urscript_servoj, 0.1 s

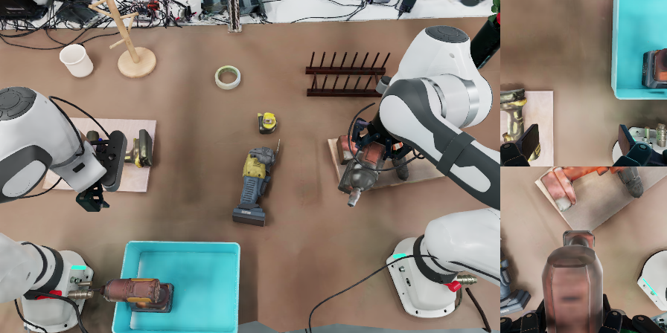R joints 5 -48 23 -154 25 100 43, 220 -339 297, -17 9 -98, -48 -87 0, 57. L joints -32 -58 -18 -160 -18 104 56, 158 301 303, 0 -5 -100, -100 6 0, 88. Camera -155 -28 1072, 42 -1 -91, -4 -100 -1
servoj([0.0943, -0.8364, 0.3947, -2.6960, 0.4364, 1.7423, 0.7499]) # right
rq_move(90) # right
servoj([-0.5594, -1.0110, -0.3221, -2.7980, -0.3157, 1.8228, 0.9760]) # left
rq_move(0) # left

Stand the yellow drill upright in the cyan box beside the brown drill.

servoj([0.1188, -0.8649, 0.4547, -2.6982, 0.5141, 1.7457, 0.8592]) # right
rq_move(208) # right
servoj([-0.5035, -0.9898, -0.2271, -2.8192, -0.2864, 1.8857, 1.0838]) # left
